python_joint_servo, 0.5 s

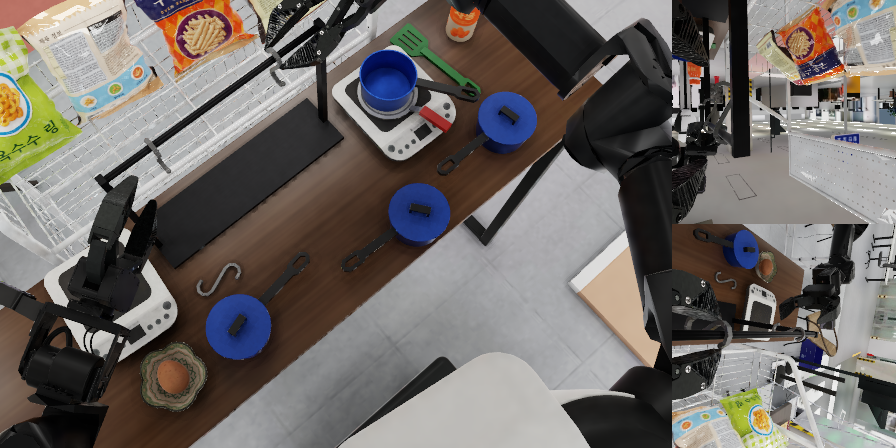R joints -59 -43 44 -52 -32 -4 88, 587 -217 294, 9 90 -42, 99 -3 16, 29. L joints -24 33 -26 -86 130 39 5, 571 20 263, 53 -85 2, -3 0 100, 90. Camera 174 47 1040, 24 -21 -95, -66 -75 0
right.servo_j([-1.037, -0.745, 0.760, -0.914, -0.565, -0.065, 1.529])
right.gripper.move(0.029)
left.servo_j([-0.427, 0.573, -0.451, -1.503, 2.266, 0.689, 0.082])
left.gripper.move(0.090)

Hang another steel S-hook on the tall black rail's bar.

right.servo_j([-1.038, -0.729, 0.763, -0.878, -0.557, -0.090, 1.537])
right.gripper.move(0.042)
